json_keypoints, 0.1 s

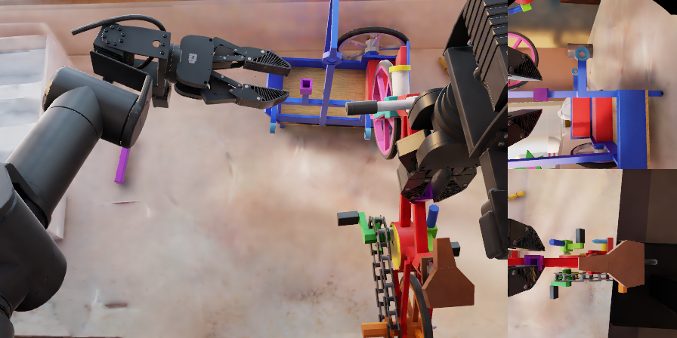R 331 -141 343, -10 0 -100, -8 100 1, 18. L 548 8 176, -7 -96 -26, 100 -7 2, 38. Camera 159 0 909, 32 6 -94, 2 -100 -6
{"right": {"points": [342.8, -141.4, 462.2, 332.6, -160.2, 342.6, 329.4, -122.2, 343.0]}, "left": {"points": [555.5, 123.3, 207.8, 576.2, 5.6, 177.0, 518.8, 9.8, 176.0]}}

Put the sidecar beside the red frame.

{"right": {"points": [326.0, -134.5, 439.2, 320.8, -146.8, 319.5, 314.5, -127.9, 319.5]}, "left": {"points": [555.8, 122.8, 208.3, 577.0, 5.0, 177.7, 519.0, 9.2, 176.7]}}
